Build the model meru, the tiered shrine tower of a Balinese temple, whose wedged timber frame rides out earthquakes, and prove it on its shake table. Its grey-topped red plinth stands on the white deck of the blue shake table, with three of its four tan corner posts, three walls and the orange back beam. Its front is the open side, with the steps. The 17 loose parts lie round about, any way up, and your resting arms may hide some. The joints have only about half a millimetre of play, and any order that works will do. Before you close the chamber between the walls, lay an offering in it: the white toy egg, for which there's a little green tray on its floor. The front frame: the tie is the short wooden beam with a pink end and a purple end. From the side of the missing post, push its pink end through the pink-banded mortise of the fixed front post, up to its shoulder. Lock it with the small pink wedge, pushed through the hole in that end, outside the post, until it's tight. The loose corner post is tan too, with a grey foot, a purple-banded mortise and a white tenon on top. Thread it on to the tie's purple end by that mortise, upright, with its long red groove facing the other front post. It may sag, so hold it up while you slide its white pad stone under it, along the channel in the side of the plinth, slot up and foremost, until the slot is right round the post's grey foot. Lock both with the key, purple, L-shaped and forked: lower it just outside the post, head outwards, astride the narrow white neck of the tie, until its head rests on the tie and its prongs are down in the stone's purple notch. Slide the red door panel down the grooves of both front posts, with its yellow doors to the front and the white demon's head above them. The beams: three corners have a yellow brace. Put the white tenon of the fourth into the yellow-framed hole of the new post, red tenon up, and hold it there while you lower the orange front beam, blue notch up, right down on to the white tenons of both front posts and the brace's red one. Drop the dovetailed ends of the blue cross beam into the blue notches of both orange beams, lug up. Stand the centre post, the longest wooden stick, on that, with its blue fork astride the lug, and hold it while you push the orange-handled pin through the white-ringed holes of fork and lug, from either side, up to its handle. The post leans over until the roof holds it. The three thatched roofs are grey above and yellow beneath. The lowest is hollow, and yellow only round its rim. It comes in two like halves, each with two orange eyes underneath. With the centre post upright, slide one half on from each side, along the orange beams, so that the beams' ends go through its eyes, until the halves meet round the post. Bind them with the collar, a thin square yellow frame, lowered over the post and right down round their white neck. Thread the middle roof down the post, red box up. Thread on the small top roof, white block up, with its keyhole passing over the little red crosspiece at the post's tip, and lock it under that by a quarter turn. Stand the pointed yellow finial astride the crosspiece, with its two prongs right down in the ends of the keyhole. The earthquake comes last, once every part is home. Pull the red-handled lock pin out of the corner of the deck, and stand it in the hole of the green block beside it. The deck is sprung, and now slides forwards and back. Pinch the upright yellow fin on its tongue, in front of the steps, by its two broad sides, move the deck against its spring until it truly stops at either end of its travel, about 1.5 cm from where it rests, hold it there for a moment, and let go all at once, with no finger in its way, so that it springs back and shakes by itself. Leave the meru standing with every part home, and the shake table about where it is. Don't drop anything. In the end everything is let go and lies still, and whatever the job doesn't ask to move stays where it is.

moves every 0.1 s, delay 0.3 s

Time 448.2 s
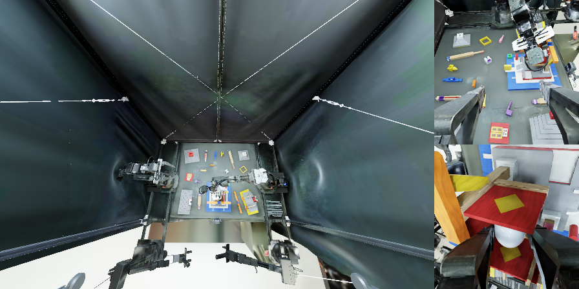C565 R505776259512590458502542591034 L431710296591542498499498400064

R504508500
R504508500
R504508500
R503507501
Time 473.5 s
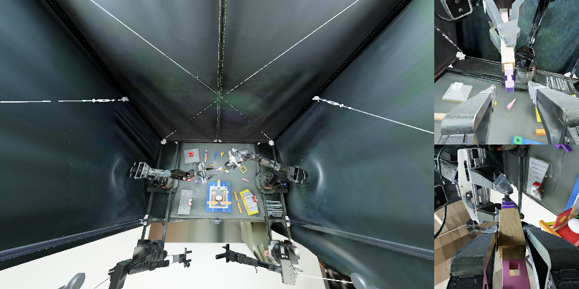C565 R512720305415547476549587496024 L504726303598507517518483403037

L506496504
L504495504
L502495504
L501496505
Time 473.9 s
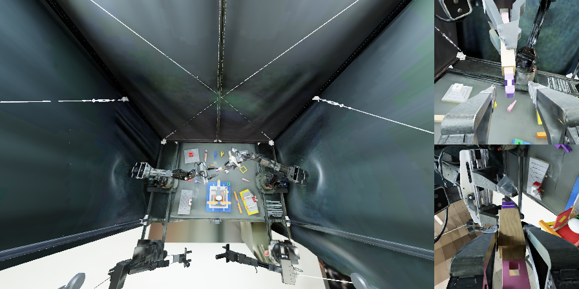C565 R512720305415547476549587496024 L506726303598507518519483403037

L500496505
L500496505
L500495505
L500496504500499499462
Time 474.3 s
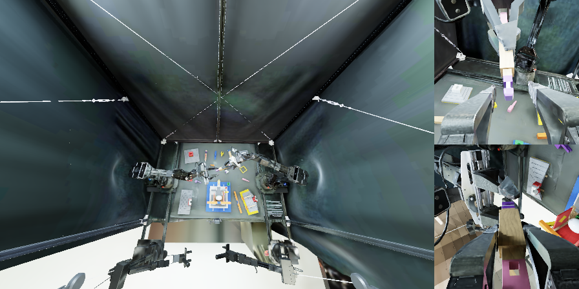C565 R512720305415547476549587496024 L507726303598507518519484403037

L500497503500499500462
L499498501500500500477
L499499500500500500491
L499499500500500500492
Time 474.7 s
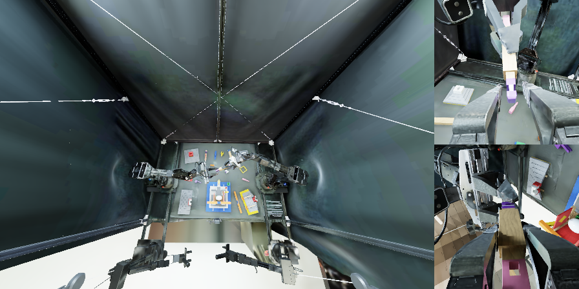C565 R512720305415547475549587496024 L507725304598506519520484403009

L499499500500500500492
hold
hold
L499498499
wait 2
R500501501500500500514
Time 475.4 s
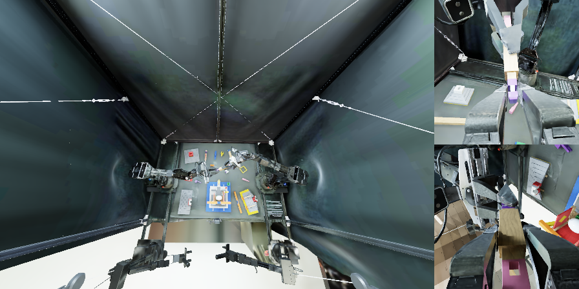C565 R512720305415546476549587496024 L507725304598506519520484403009

R500499500500500500512
R500501500499500500508
hold
hold
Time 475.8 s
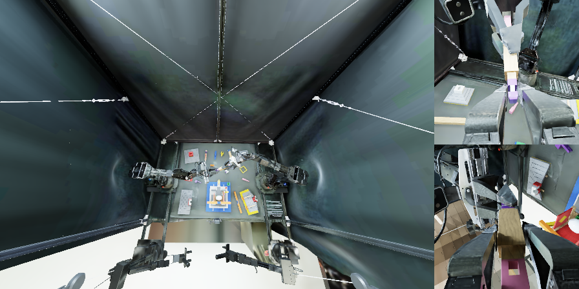C565 R512720305415546476549587496034 L507725304598506519520483403009

L501502500
hold
hold
R501500501 L501502500
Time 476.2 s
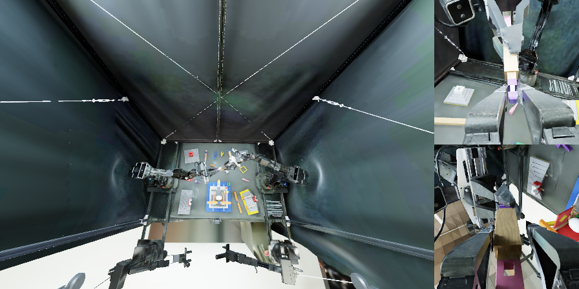C565 R512720305415546475549587495034 L507725304598506519520483403009

R503500502
R509497502500500499500
R514496503
R519492505
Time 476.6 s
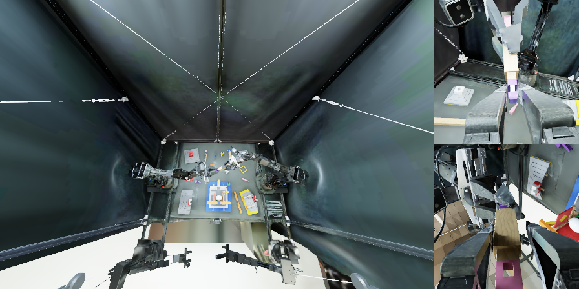C565 R512720305415546475549587495034 L507725304598506519520484403009

R521489506
R519489509500502500500 L500502499
R516490512501503500500 L500502498500501501492
R511497517501505499500 L501505494502504503492
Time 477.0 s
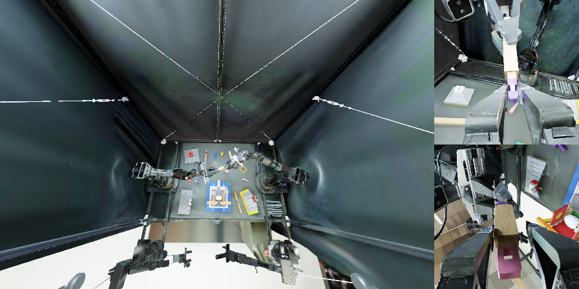C565 R518718307415547475550587495034 L507725304598506519520484403009

R507500522501506498500 L502509491505506506492
R505505527501508497500 L503510487510509508492
R505507532501510495500 L505509486513510509492
R503512534504507495500 L503515484509509508492
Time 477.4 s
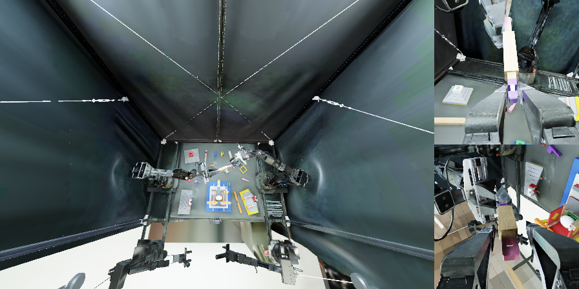C565 R522717313415548480550586494034 L507727302598509515516487402009

R502515533507504495500 L501520483502506507492
R496524525513494497500 L495535478491503508491
R490531516518484499500 L489550473483501510492
R485539508518478501500 L482563471478499512492
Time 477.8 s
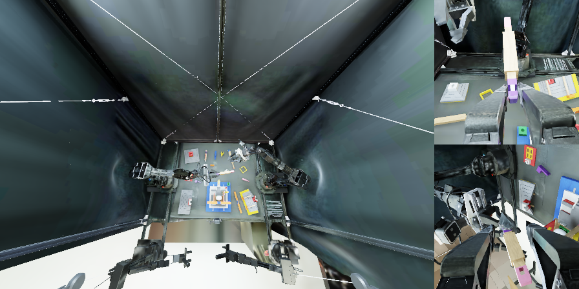C565 R524722324417554489555583493034 L508731297598517507507498400009

R483545503516476502500 L477567474477497514492
R484545501515477503500 L473568477478496515492
R486544500514478505500 L470565479479494514492
R488542501515479507500 L469560484485495512492
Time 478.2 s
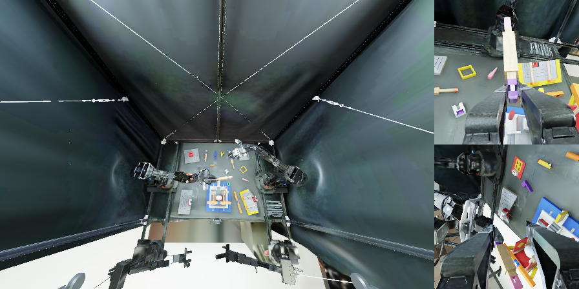C565 R520734328419556482551582528034 L504750288595530501509475404009

R489543501515479508500 L469555486492496511492
R490544499515479510500 L473548490506502508492
R491543497515479512500 L477543490517508505492
R491535489513477512500 L479539490525513504492
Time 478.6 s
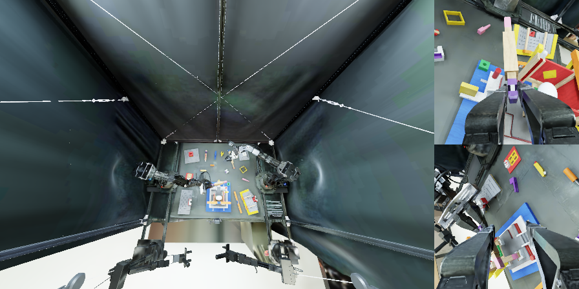C565 R515749329421555472531575558034 L494770281590544500520457412009

R491526482512475511500 L481535489528516503492
R491512474512472511500 L482530491524515503492
R489500470513469512500 L483528493520513503491
R489493468513467514500 L487519497512508503492
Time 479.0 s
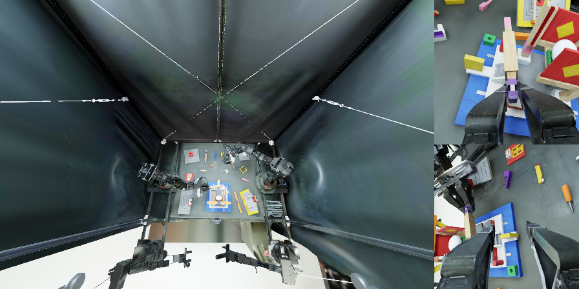C565 R512763327424550459500563577034 L488783277588548500510481402009

R491493468514466514500 L492510500506504502492
R494493470514466514500 L494506502503501501492
R496493470513466515500 L494505502
R498494472512466516500 L494505502
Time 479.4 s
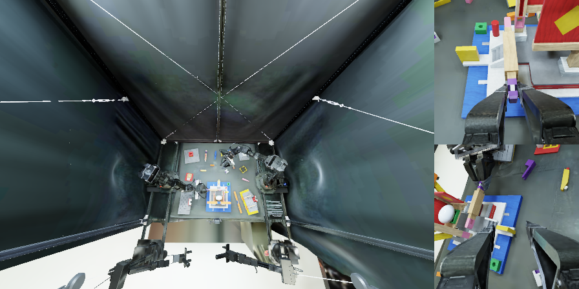C565 R510764317435547440460546579034 L485789275587550498499497400009

R499495472511466516500 L495505501
R500496476509468516500 L496504501
R501497478509469515500 L498502501
R499498484507476512500 L499501501
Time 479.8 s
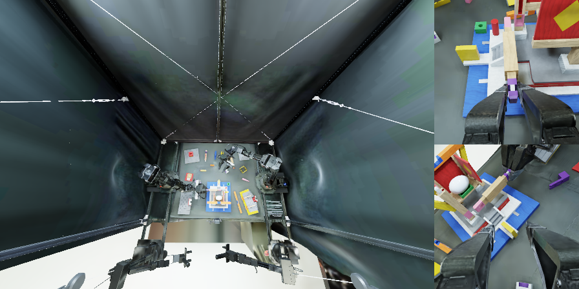C565 R509764308454547425424522561034 L484790275586550498499499400009

R497498489506481510500
R497497493503489506500
R498496496501495503500
R499495496
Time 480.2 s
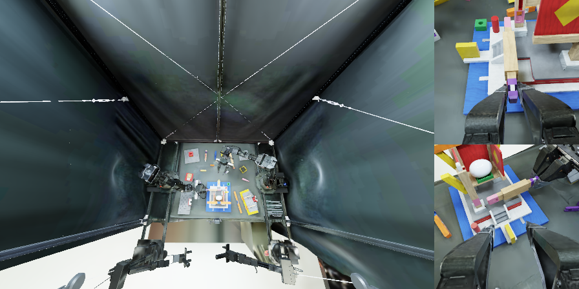C565 R509764303470548418407503535034 L484790275586551499499499400009

R499495496
R499495496
R499495496
R499496496
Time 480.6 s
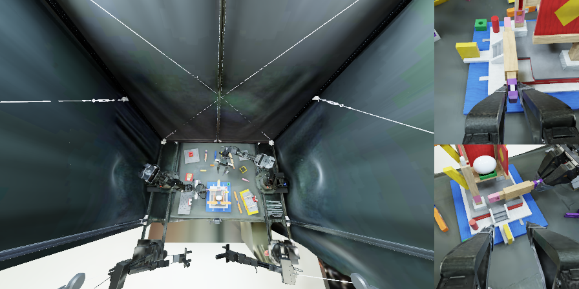C565 R509765303472549417405501532034 L484790275586551499499499400009

R499497496
R499497498
hold
hold
